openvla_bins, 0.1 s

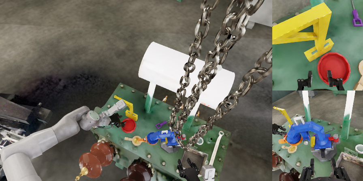R 224 332 894, -22 -55 81, 97 -3 24, 39. L -84 172 1133, 54 11 83, 53 72 -44, 37. Camera 1107, 0 -52 -86

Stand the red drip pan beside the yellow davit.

128 128 128 128 128 128 147 129 128 132 128 128 128 138
